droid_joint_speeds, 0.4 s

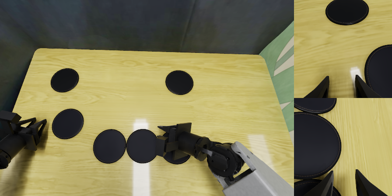R joints 21 -46 19 116 18 -4 36, 369 -151 39, 40 65 -64, 89 -10 45, 31. L joints -34 18 2 -116 9 28 4, 407 279 25, 80 -11 -59, -18 -98 -8, 37. Camera 274 -106 547, 40 0 -92, 0 -100 0

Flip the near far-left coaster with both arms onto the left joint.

[-0.42, 0.03, 0.39, -0.02, 0.40, 0.10, 0.31, 0.65, 0.00, 0.00, 0.00, 0.00, 0.00, 0.00, 0.00, 0.58]
